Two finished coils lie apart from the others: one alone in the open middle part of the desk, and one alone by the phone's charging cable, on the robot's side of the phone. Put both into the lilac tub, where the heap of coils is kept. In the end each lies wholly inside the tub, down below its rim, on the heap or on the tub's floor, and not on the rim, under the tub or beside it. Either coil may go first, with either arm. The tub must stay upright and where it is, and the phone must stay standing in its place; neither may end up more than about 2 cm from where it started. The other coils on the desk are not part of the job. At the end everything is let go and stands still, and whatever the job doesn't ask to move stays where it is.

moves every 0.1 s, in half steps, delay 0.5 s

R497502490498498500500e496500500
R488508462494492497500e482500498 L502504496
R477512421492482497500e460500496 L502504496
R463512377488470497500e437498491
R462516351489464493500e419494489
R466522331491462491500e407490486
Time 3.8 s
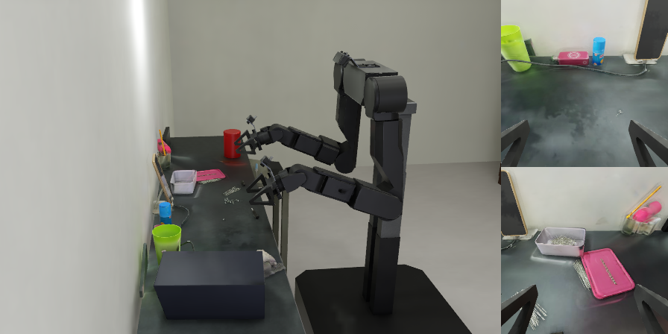C521 R482671752407534490490500599099e596685775 L497676637408539489489502599099e614685638

R478526314493458489500e399484485
R491534310499454488500e393476482
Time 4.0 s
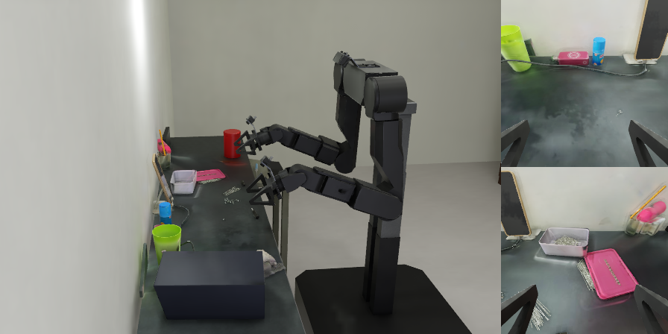C521 R480671743408534482482503598099e592685775 L497676637408539489489502599099e614685638

R502540317505454489500e394470480
R510550332509458487500e394462476
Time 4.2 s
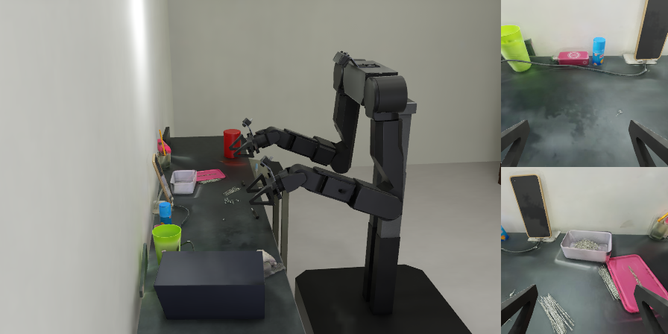C521 R476672728411534469470507595099e584684774 L497676637408539489489502599099e614685638

R518560353515462488500e398456477
R523570380521466488500e404452477
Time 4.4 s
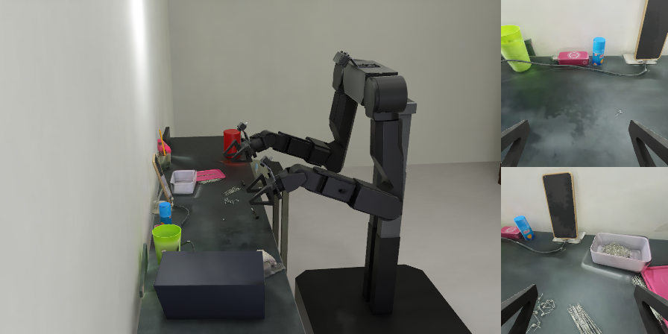C521 R475673714416535459460511591099e577683773 L497676637408539489489502599099e614685638

R520574408525472489500e414450476
R515572435527478493500e424452478
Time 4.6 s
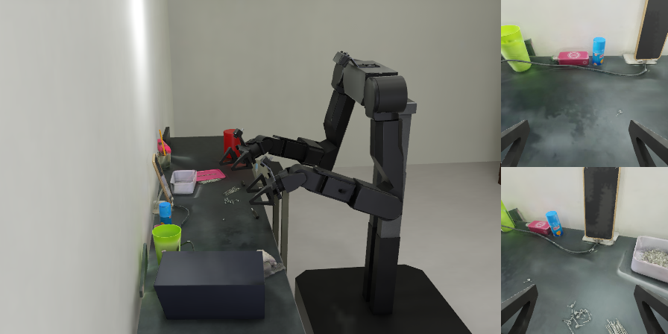C521 R475676691428539443442512581099e563679770 L497676637408539489489502599099e614685638

R507566458525482495500e436454481
R503558474523486496500e450460482
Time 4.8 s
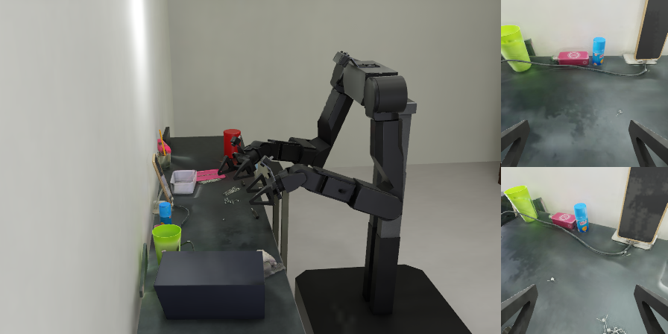C521 R477679679435542437435511575099e556676769 L497676637408539489489502599099e614685638

R495546489518492498500e463470486
R498530496512496497500e477482491
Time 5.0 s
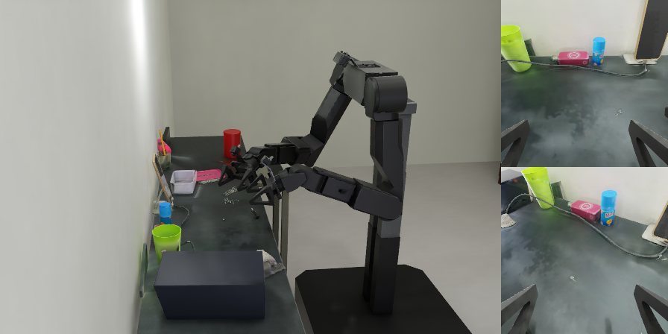C521 R480687667445551434426507567099e545670766 L497676637408539489489502599099e614685638

R498516498e490492495
R500506498
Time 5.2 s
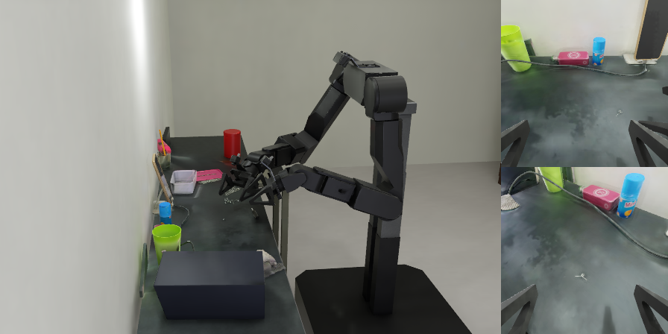C521 R481693663450556434422503563099e540666764 L497676637408539489489502599099e614685638

R500504498
hold
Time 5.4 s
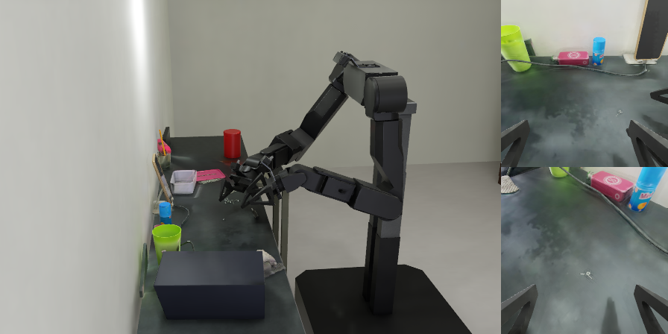C521 R481696662451560436420500561099e537663764 L497676637408539489489502599099e614685638

hold
hold
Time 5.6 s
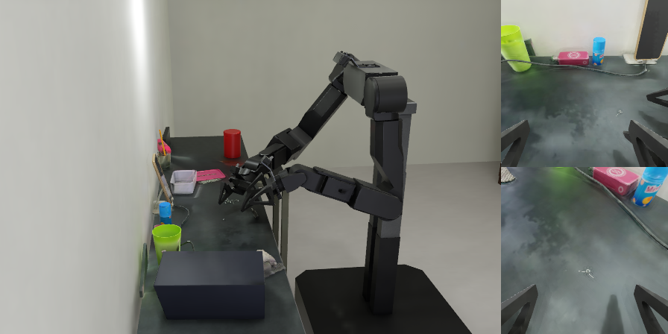C521 R481697662452561437420499560099e536663763 L497676637408539489489502599099e614685638

hold
hold
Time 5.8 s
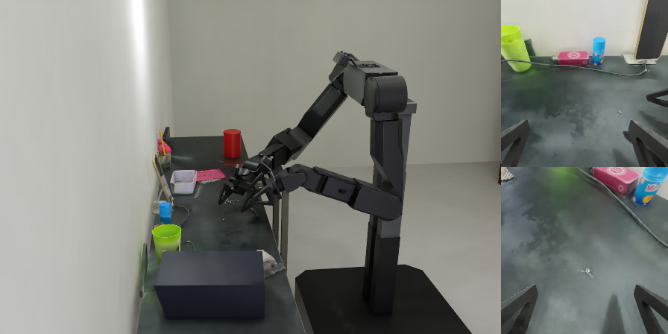C521 R480698663452561437420499560099e536663763 L497676637408539489489502599099e614685638

hold
hold
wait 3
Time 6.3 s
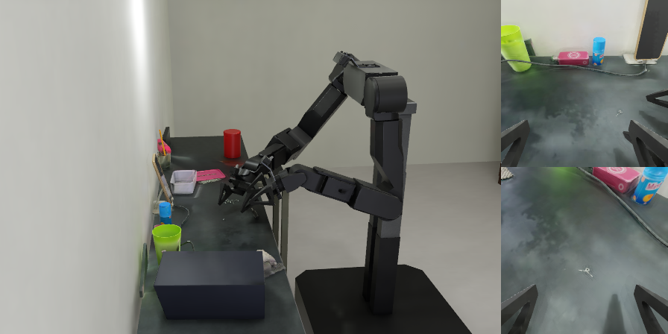C521 R480698662452561437420499560099e536663763 L497676637408539489489502599099e614685638

hold
R486508484500500500460
R473514473500500500460
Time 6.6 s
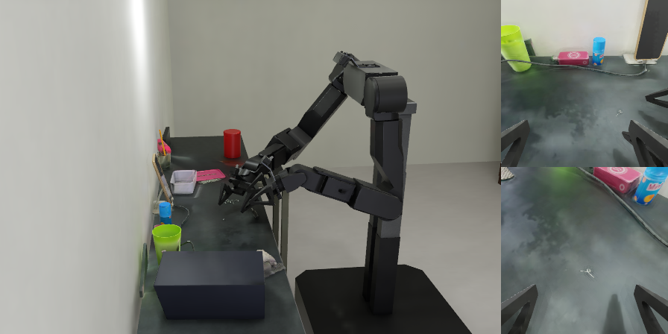C521 R481698662452561437420499560099e536663763 L497676637408539489489502599099e614685638

R477512475500500500460
R482514484500500500464
R483522490502502500479
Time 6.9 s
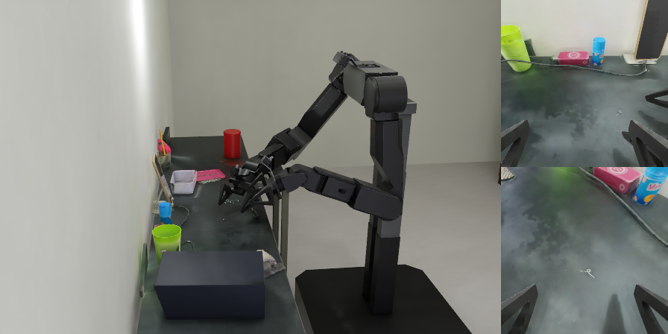C521 R480698662452561437420500561092e535662762 L497676637408539489489502599099e614685638

R485520494502502498494
R493514491
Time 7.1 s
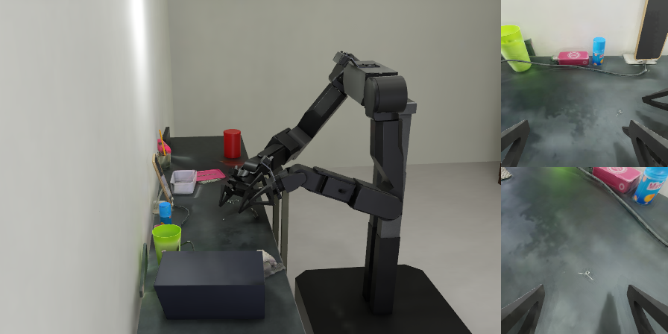C521 R478699660452561437420500561064e534662760 L497676637408539489489502599099e614685638

R494514497
R498514502
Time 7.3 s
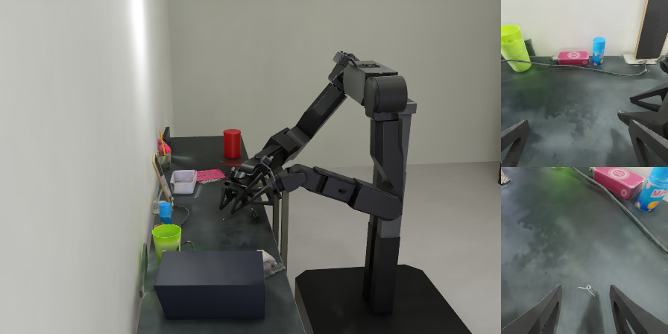C521 R476699657452560436420500560035e533661757 L497676637408539489489502599099e614685638

R500514502
R502514498
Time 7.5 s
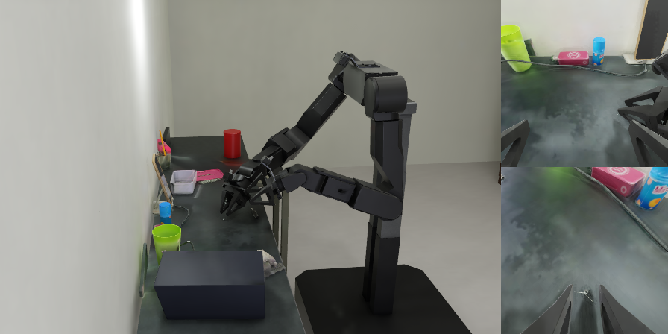C521 R475702656452561437421500561027e533660755 L497676637408539489489502599099e614685638

R504512498
R504514498
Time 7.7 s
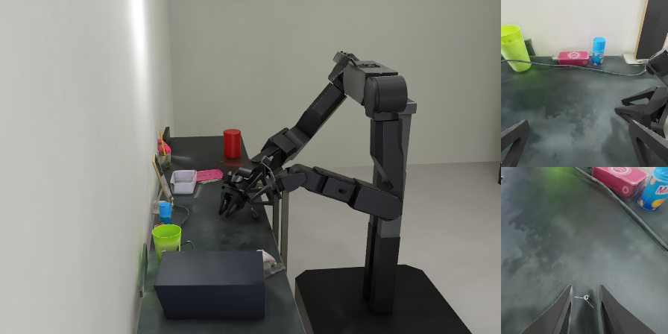C521 R474702656452561437421500561027e532660754 L497676637408539489489502599099e614685638

R504516500
R504514500
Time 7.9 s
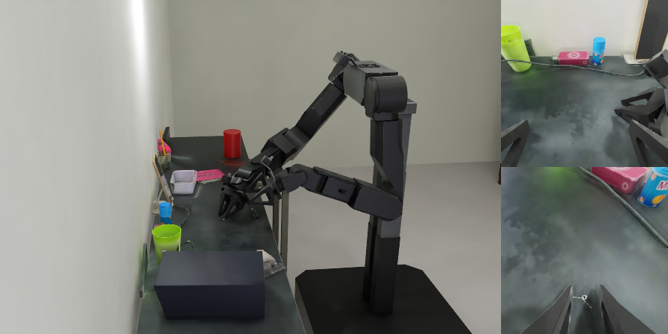C521 R474703656452561437421500561027e532660754 L497676637408539489489502599099e614685638

R506510501
R506506499
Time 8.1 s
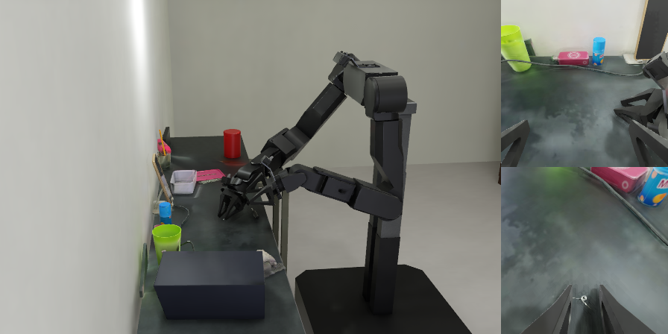C521 R474704656452561438421500561027e533660753 L497676637408539489489502599099e614685638

R506506501
R506506501
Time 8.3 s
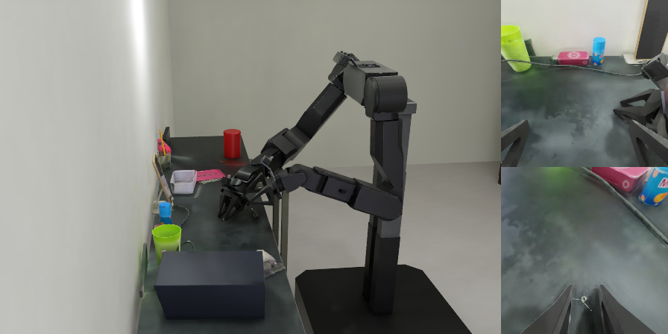C521 R473705656451561437421500561027e533660753 L497676637408539489489502599099e614685638

R506506501
R504504498
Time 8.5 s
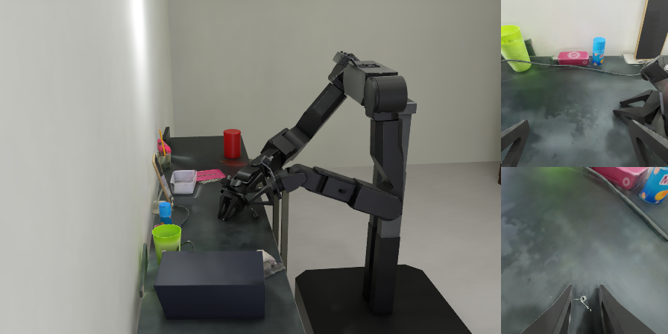C521 R473705656452561437421500561027e533660753 L497676637408539489489502599099e614685638

R504504500
R504504500
R504504500
R502504500
R502504500
R502504500
R502504500
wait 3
R502504500500500500473
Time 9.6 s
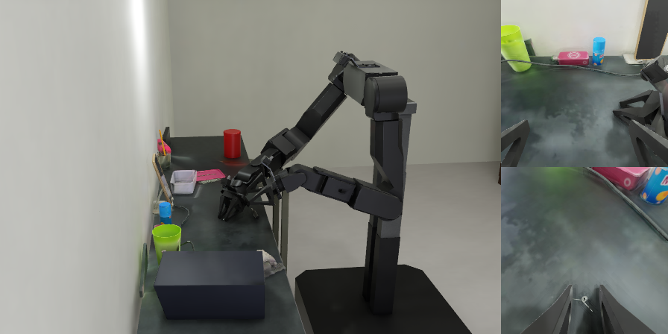C521 R474705656452561437421500561027e533660753 L497676637408539489489502599099e614685638

R502504500500500500473
R498502504502500500486
R495502510
R493502509
R493502509
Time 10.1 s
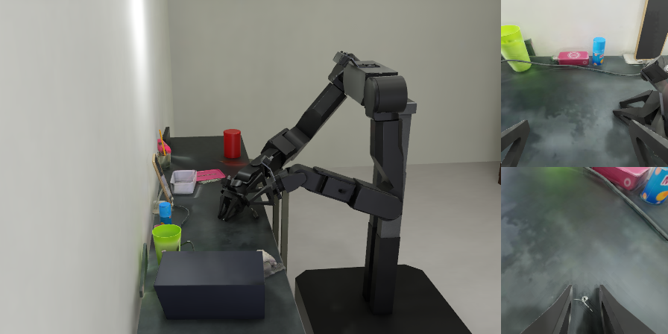C521 R474705655452560436420500560009e533660752 L497676637408539489489502599099e614685638

R495500506
R495500506
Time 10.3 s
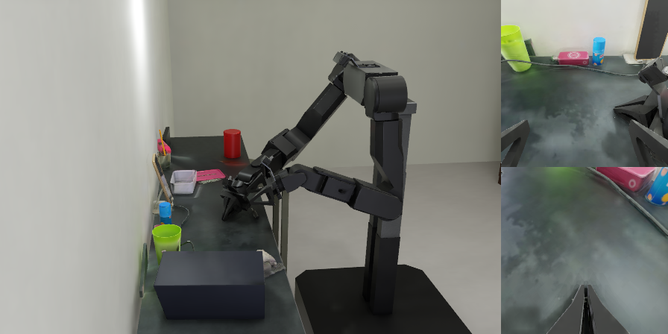C521 R475705654452560436420501560004e533660752 L497676637408539489489502599099e614685638

R495500506
R495500506
R495500506
R495500506
R497502506
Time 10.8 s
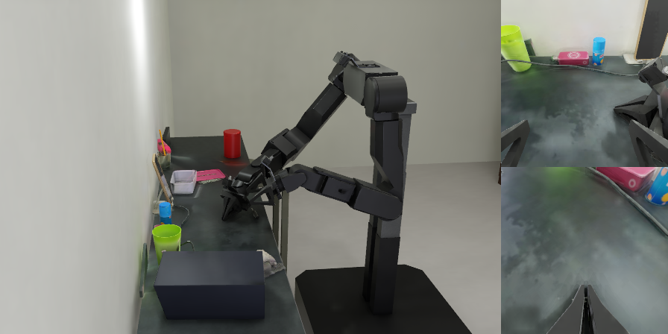C521 R475705654452561436420500560004e533660752 L497676637408539489489502599099e614685638

R498502504
R497502506
R498502504
R497502506
R498502504
R498500502
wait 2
R509468513
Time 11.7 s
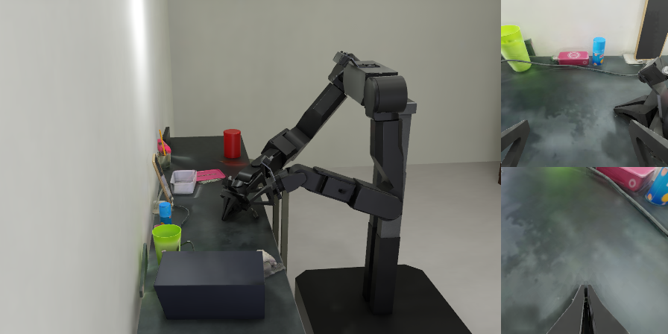C521 R474705655452561436420500560004e533660752 L497676637408539489489502599099e614685638

R515436528
R495432544496504500497
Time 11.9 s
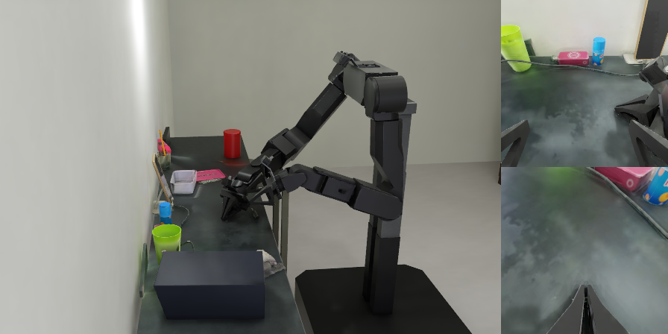C521 R474705655452561436420500560004e533660753 L497676637408539489489502599099e614685638

R482438536494504497497
R475446527494506497497
R462448534494508499497
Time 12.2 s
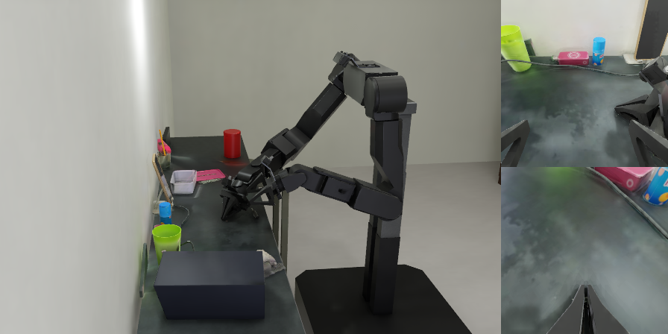C521 R474705659452564440421499561004e533660756 L497676637408539489489502599099e614685638

R451450541496508498497
R449454543498508498497
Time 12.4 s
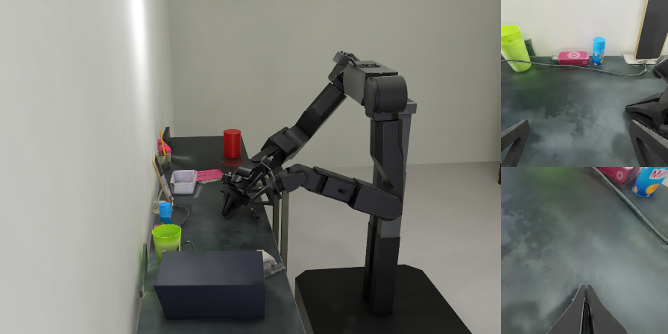C521 R474702664452565442421497562004e532660760 L497676637408539489489502599099e614685638

R449456545496508500497
R451460543496508498497
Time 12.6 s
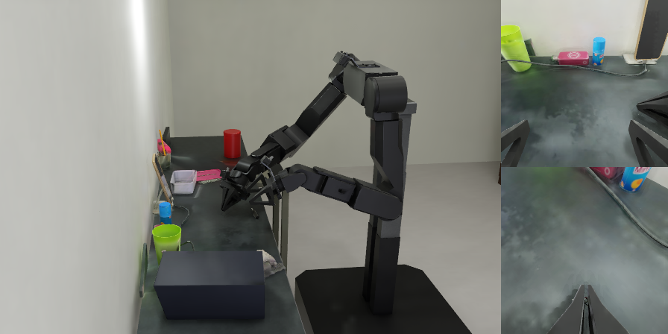C521 R473701668453568444423499564004e532659763 L497676637408539489489502599099e614685638

R451466547498510496497
R446462548500510498497
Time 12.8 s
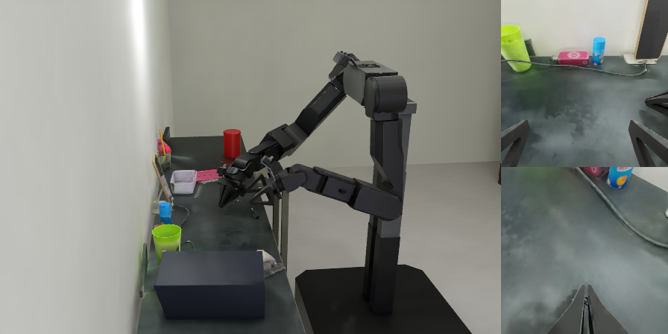C521 R468699675452570447425499567004e531657767 L497676637408539489489502599099e614685638

R449462547500508498497
R449464547498508498497
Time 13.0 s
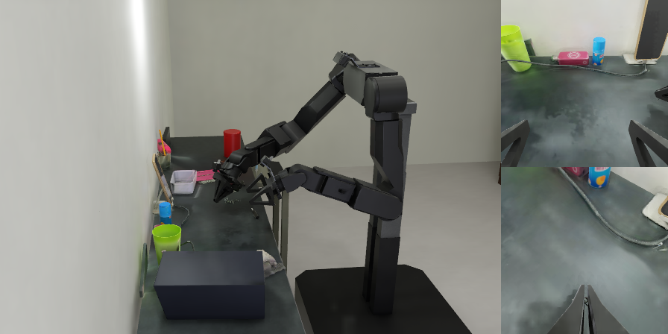C521 R464696680452571449427500568004e529655770 L497676637408539489489502599099e614685638

R449466547498510498497
R448466549498510496497
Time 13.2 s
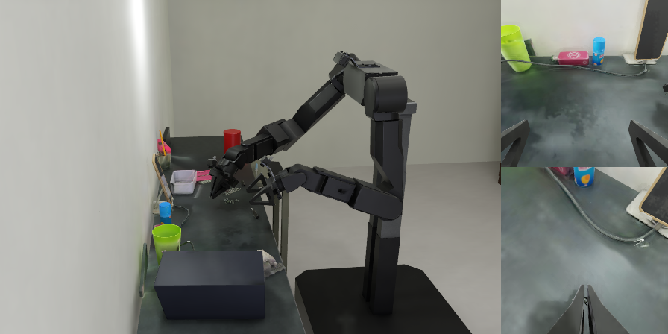C521 R460696685452573451429500570004e529654772 L497676637408539489489502599099e614685638

R451466545498510496497
R446464548500510498497
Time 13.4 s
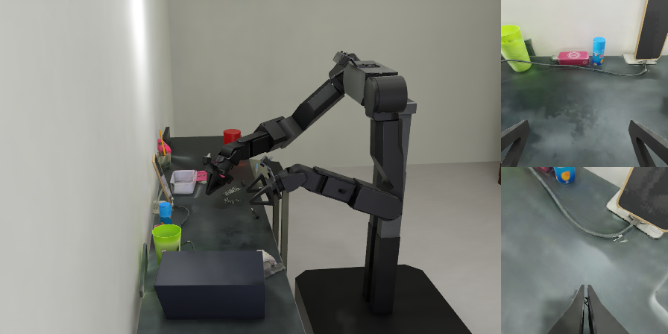C521 R456695691452575454431499572004e527651774 L497676637408539489489502599099e614685638

R449466547498510498497
R448468549498510498497
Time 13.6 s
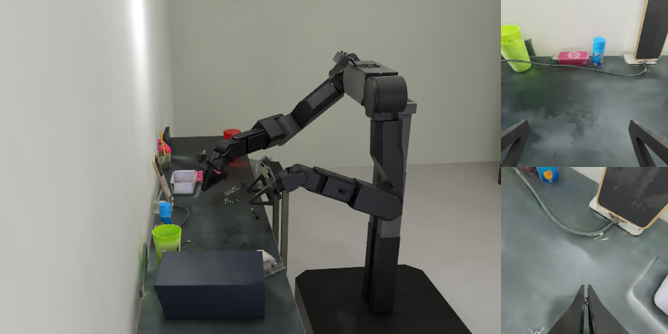C521 R451694698452577458433500575004e526648776 L497676637408539489489502599099e614685638

R451468547500510496497
R448468549500510496497
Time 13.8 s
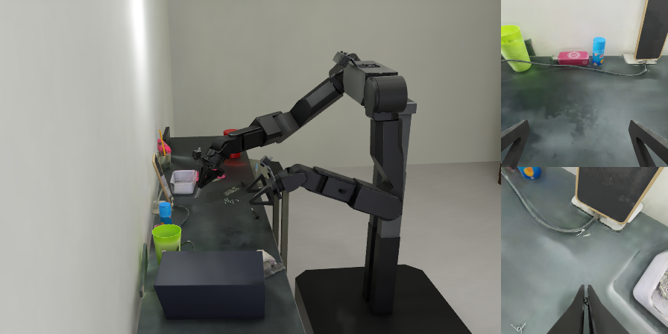C521 R448693703452578460436500576004e525646778 L497676637408539489489502599099e614685638

R449466545498510498497
R452488537498510498497
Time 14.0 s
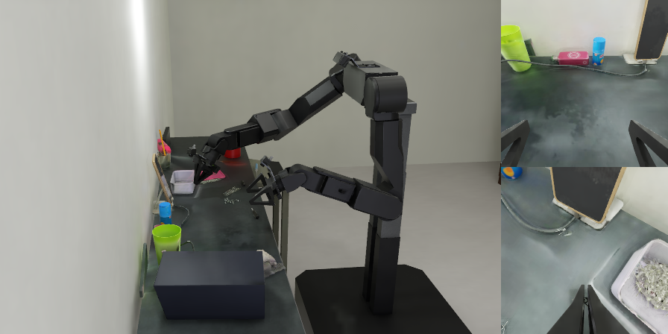C521 R442691710453580464438499579004e523643779 L497676637408539489489502599099e614685638

R459506524496506498497
R471516509496504498497
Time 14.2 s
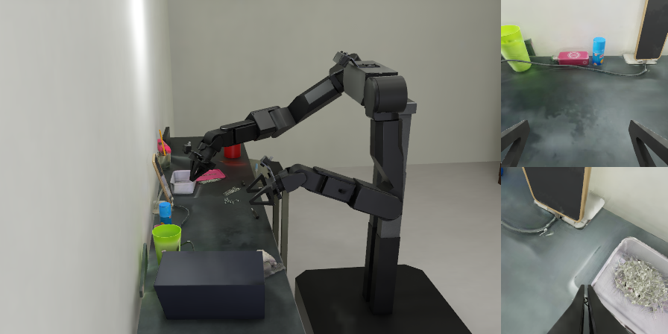C521 R439691715453582467441499580004e522641780 L497676637408539489489502599099e614685638

R484506482
R492502459494498501497
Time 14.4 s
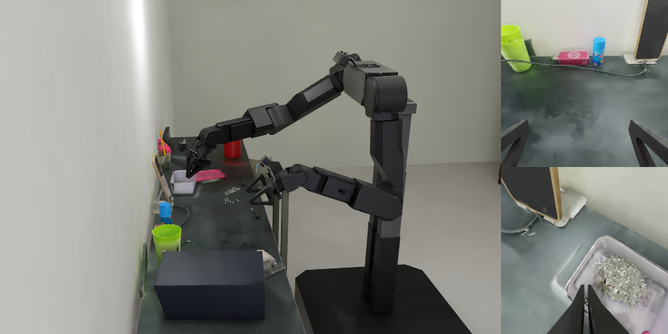C521 R433689722454583470443498582004e519637780 L497676637408539489489502599099e614685638

R493502451494496503497
R495504453494494501497
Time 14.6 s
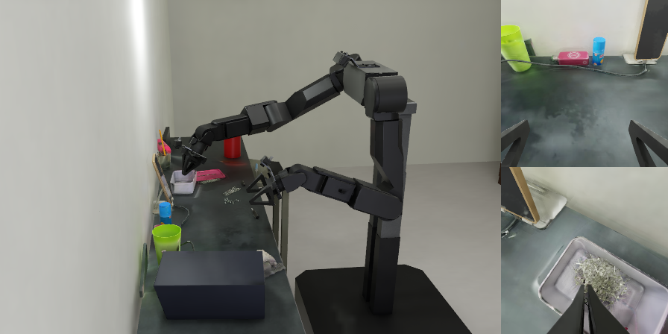C521 R430691727454584473446497584004e519635779 L497676637408539489489502599099e614685638

R496502459496494502497
R494498463
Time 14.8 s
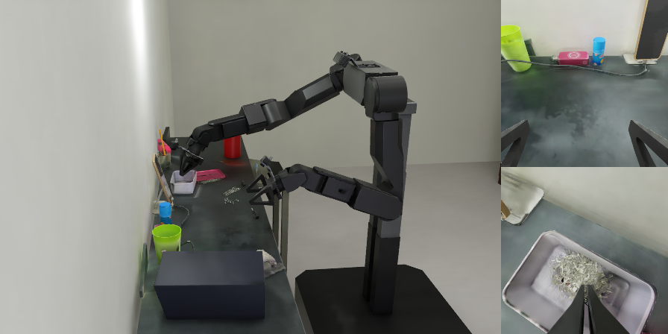C521 R428694731454585474448498585004e518634778 L497676637408539489489502599099e614685638

R494498461496496504497
R495498455496496504497
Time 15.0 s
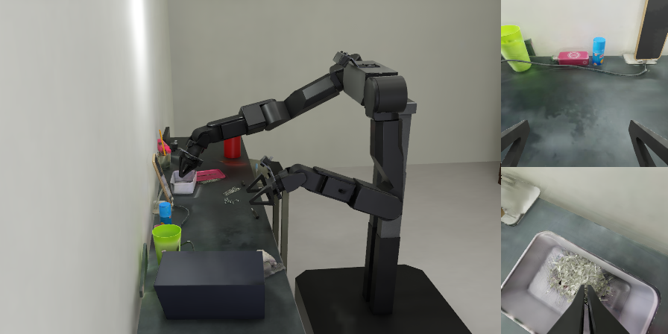C521 R428696730454584473448499585004e517634777 L497676637408539489489502599099e614685638

R497496453496494504497
R497490455496494504497
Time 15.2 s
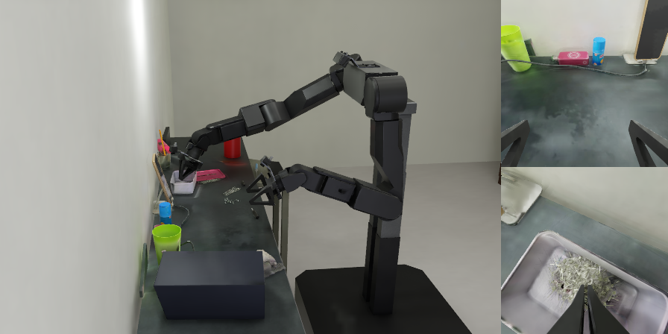C521 R428698730454585473448499585004e517634775 L497676637408539489489502599099e614685638

R496486459496494502497
R496482459496494504497
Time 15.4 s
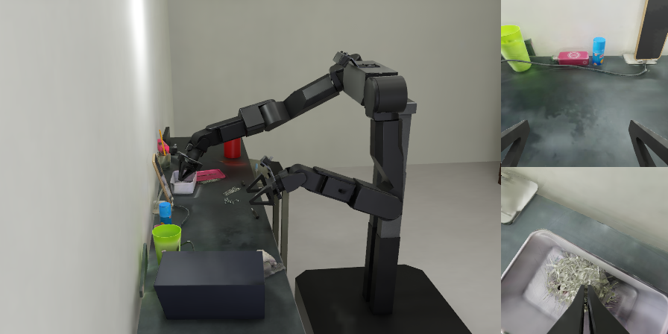C521 R427699730454585473448499586004e517634774 L497676637408539489489502599099e614685638

R495480457496496504497
R497482455496494504497
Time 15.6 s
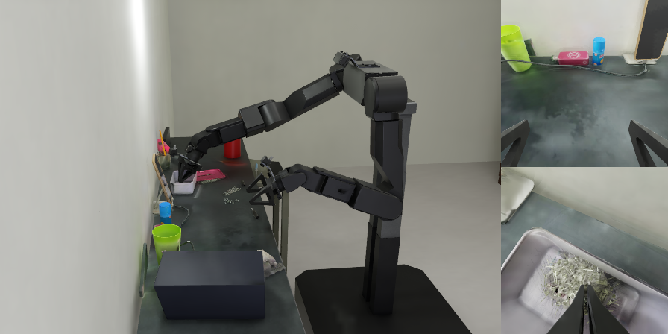C521 R427701729454585473448499586004e516634773 L497676637408539489489502599099e614685638

R497482453496494504497
R498484464496496504497
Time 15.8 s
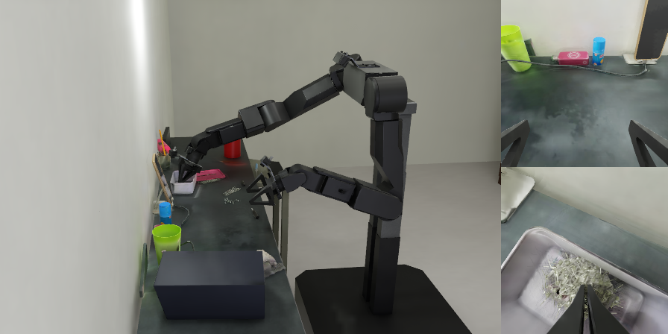C521 R427701730455585473448499585004e516634772 L497676637408539489489502599099e614685638

R498490482
hold
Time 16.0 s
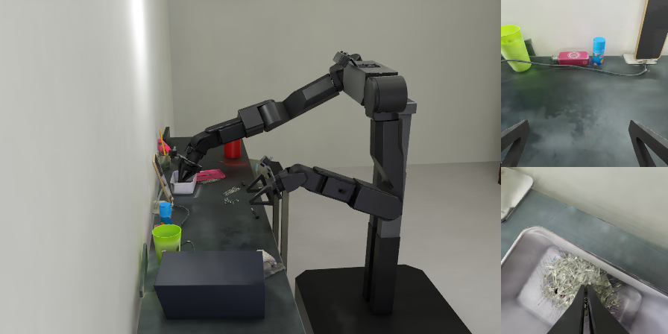C521 R427701729455585473448499585004e516634772 L497676637408539489489502599099e614685638

hold
hold
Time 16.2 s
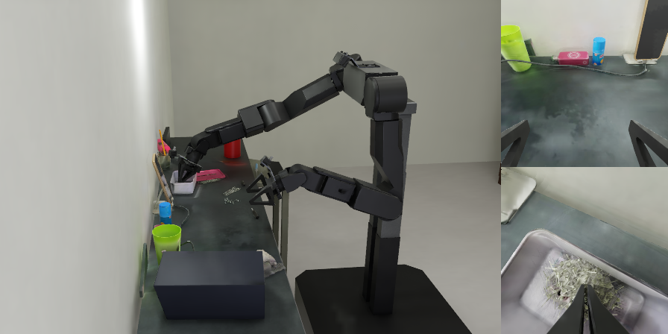C521 R427700727455585472447500585004e516634771 L497676637408539489489502599099e614685638

R500498502500500500514
R500498500500500500514
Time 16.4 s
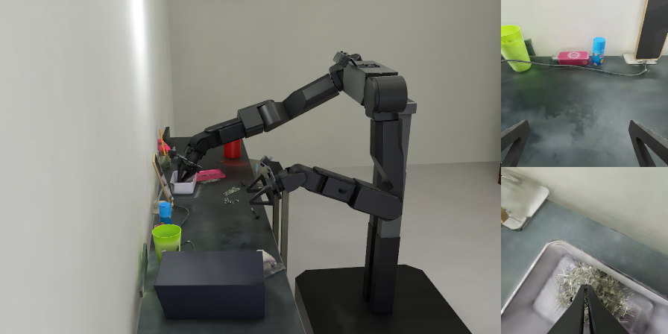C521 R427699725454584471446500584004e515633770 L497676637408539489489502599099e614685638

R500498500500500500511
hold
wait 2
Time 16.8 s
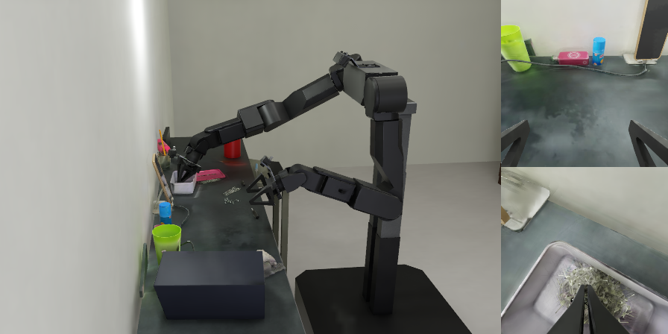C521 R427699725454584471446500584005e515633770 L497676637408539489489502599099e614685638

hold
R506464503
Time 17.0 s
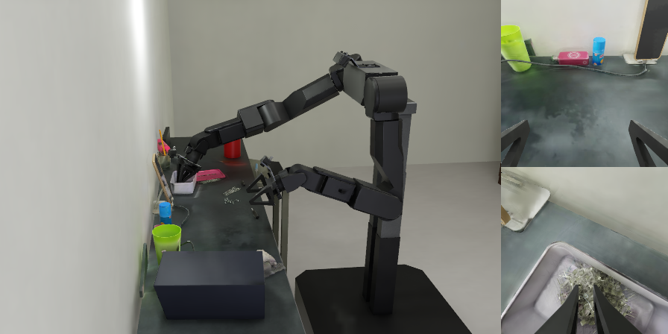C521 R427699724454584471446500584016e515633770 L497676637408539489489502599099e614685638

R513428506
R515426477491496513500
